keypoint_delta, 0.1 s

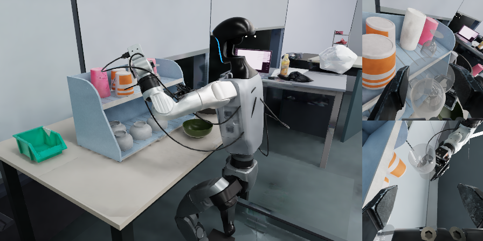R -49 304 1112, -69 -46 -55, 72 -46 -51, 83. L -145 210 1055, -8 21 97, 92 -35 15, 53. Camera 528, 0 37 93, 100 0 0

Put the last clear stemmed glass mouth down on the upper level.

R510504491496507513479483534 L491488482437519497473497483
